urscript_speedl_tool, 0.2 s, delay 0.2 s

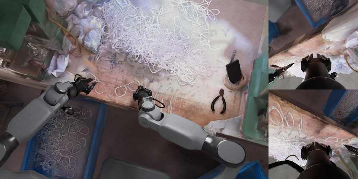R 40 1414 397, -11 74 67, -99 0 -17, 3. L -189 1413 421, 44 77 46, -71 0 70, 20. Camera 1471, 1 97 26, 100 -1 0

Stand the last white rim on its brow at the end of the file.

speedl(in_tool([0.002, -0.040, -0.052, 0.01, 0.21, 0.45]), a=5) # right
rq_move(255) # right
speedl(in_tool([0.000, 0.000, 0.000, 0.00, 0.00, 0.00]), a=5) # left
rq_move(226) # left
